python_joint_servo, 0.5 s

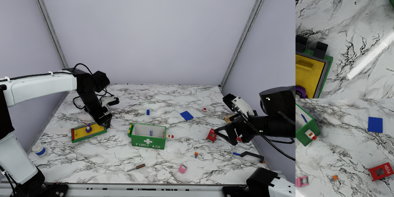R joints 34 37 53 -61 -2 -2, 162 -285 236, 58 43 -69, 60 -80 -1, 95. L joints -32 97 79 -66 6 13, 271 208 127, 5 -15 -99, -71 -70 7, 94. Camera -175 -1 643, 76 0 -65, 1 -100 1
right.servo_j([0.596, 0.643, 0.923, -1.061, -0.043, -0.030])
right.gripper.move(0.095)
left.servo_j([-0.557, 1.697, 1.383, -1.146, 0.107, 0.221])
left.gripper.move(0.094)

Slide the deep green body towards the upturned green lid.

left.servo_j([-0.722, 1.776, 1.456, -0.988, 0.239, 0.465])
